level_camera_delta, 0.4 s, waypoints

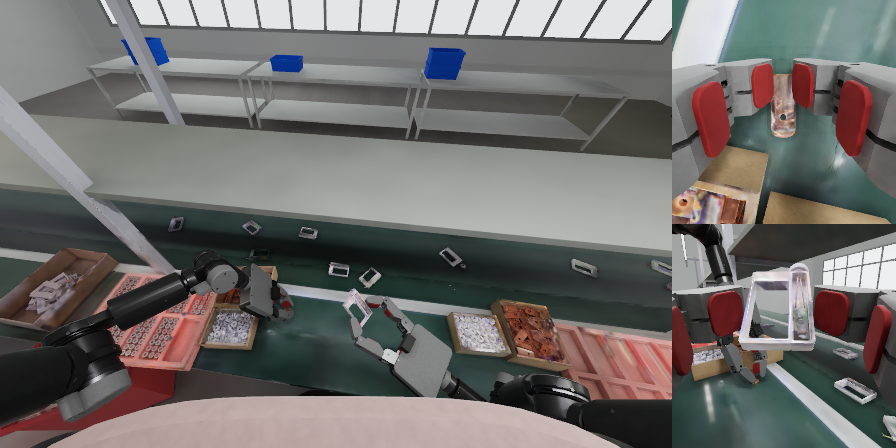R 70 644 269, -78 -16 60, 61 2 79, 32. L -171 867 356, 36 93 8, 19 1 -98, 20. Base. Camera 881, 1 73 69, 100 -1 0

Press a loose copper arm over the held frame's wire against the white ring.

R500500500500500500491 L499502500500500500496 B500500500
